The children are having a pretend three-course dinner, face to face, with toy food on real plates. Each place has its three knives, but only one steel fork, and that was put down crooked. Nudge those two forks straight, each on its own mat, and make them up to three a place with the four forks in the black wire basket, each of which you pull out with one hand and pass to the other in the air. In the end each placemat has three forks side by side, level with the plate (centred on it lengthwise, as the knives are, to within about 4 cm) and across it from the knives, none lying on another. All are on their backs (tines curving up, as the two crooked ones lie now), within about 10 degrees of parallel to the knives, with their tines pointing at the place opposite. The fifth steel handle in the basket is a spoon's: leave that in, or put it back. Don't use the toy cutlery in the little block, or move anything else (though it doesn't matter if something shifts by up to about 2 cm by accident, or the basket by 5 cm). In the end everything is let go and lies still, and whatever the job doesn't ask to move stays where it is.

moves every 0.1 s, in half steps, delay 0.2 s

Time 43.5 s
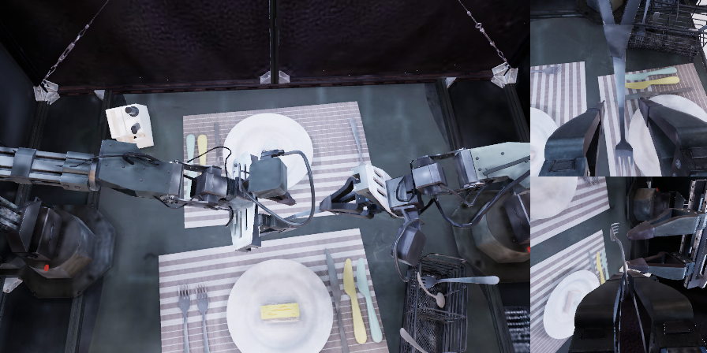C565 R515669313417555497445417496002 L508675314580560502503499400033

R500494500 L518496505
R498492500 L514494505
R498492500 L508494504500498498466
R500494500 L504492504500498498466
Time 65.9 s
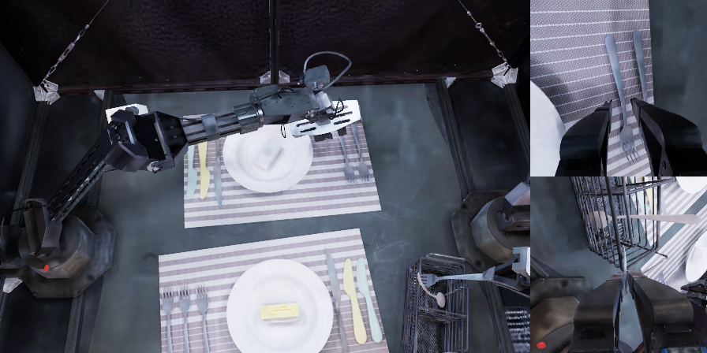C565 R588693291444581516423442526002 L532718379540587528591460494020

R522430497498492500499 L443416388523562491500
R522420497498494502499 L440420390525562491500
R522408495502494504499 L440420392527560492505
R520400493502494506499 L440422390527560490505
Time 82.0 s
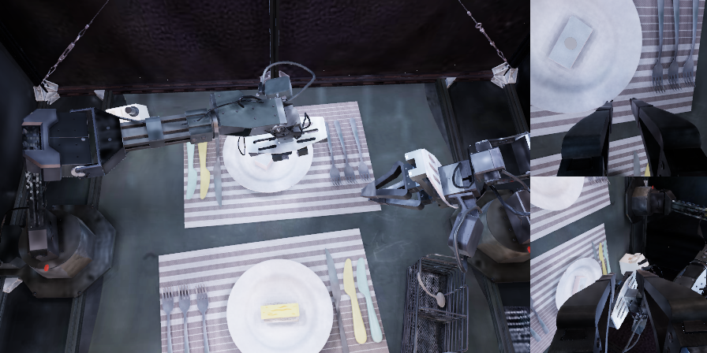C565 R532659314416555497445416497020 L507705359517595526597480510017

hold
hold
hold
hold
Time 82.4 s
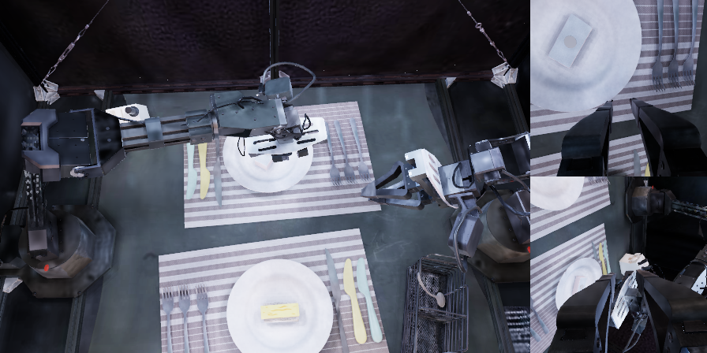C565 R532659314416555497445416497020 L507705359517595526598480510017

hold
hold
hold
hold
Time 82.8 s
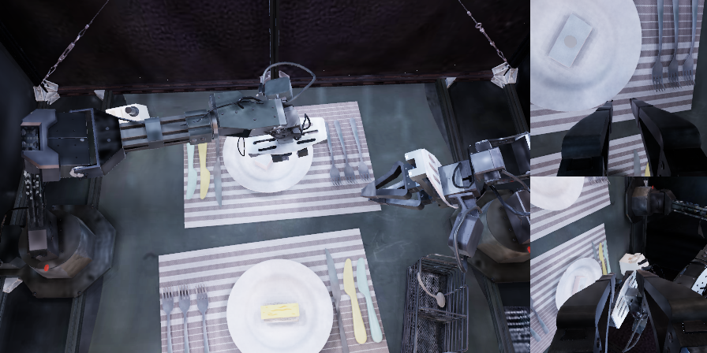C565 R532659314416555497445416497020 L507705358517595526597480510017

hold
hold
hold
hold
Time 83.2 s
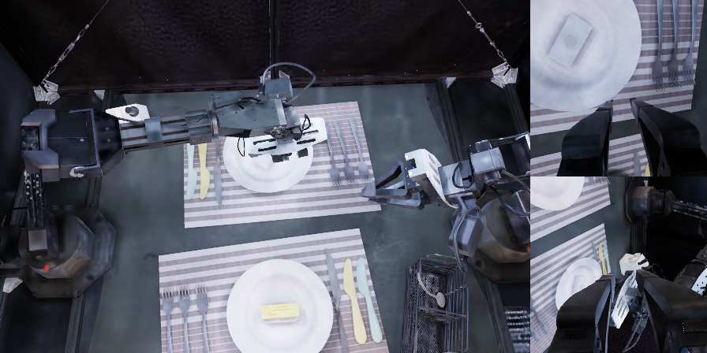C565 R532659314416555497445416497020 L507705358517595526597480510017

hold
hold
hold
hold
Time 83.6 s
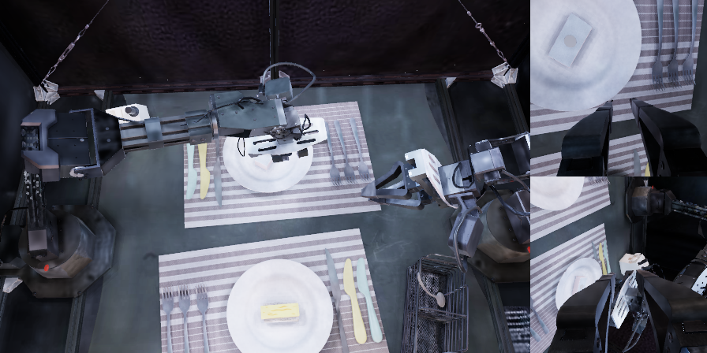C565 R532659314416555497445416497020 L507705358517595526597480510017

done
